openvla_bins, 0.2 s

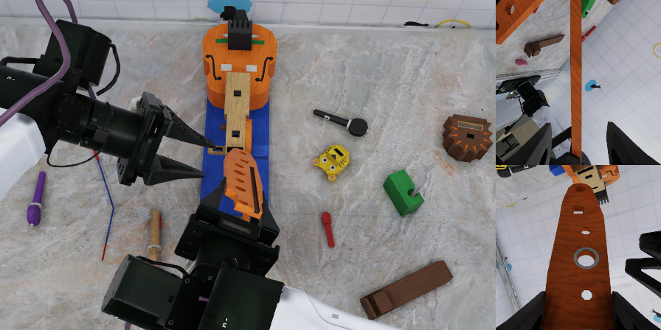R -9 35 637, 18 -69 70, -92 -37 -13, 45. L -60 -9 670, 88 28 39, 39 -88 -26, 38. Camera 841, 2 -47 -88

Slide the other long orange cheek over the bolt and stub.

128 128 128 128 128 128 0 143 128 136 132 127 123 108
